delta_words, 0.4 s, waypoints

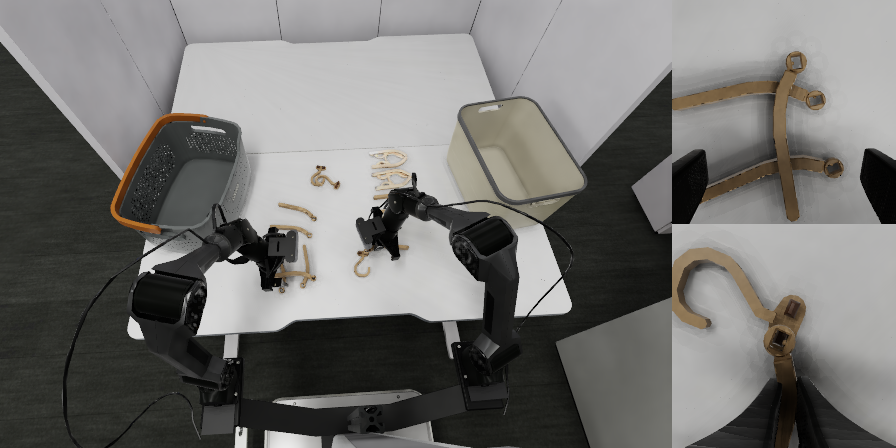R 118 966 457, -21 97 -9, -30 2 95, 10. L -135 915 369, 36 93 3, -2 4 -100, 90. Camera 993, 0 88 48, 100 0 0

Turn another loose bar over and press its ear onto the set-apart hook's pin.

R down 10 tipaway 0 close 10 L open 1
